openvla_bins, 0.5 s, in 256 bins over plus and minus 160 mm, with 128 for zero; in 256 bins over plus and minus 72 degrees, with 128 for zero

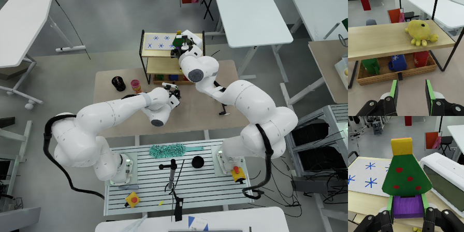R 33 -413 1003, -18 -68 71, 98 -20 6, 51. L -3 -192 1122, 25 -69 68, 97 21 -14, 44. Camera 1176, -2 -35 -93

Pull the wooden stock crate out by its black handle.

82 77 152 128 133 142 34 126 109 227 111 116 113 138
